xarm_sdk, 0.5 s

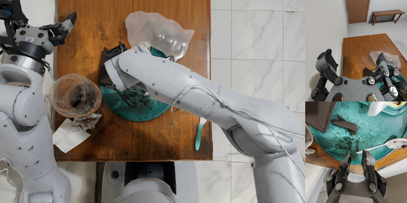R 412 46 69, 0 0 -100, 50 -87 0, 31. L 559 250 300, 96 -13 -26, -13 -99 -1, 121. Camera 310 -1 753, 5 0 -100, 0 -100 0
right.set_servo_cartesian([411.6, 45.7, 68.5, 179.9, -0.2, 30.0])
right.set_gripper_position(219)
left.set_servo_cartesian([558.5, 249.9, 299.6, -177.8, -74.8, -9.7])
left.set_gripper_position(850)

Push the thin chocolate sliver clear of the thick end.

right.set_servo_cartesian([413.8, 44.5, 36.6, 180.0, 0.2, 31.5])
right.set_gripper_position(127)
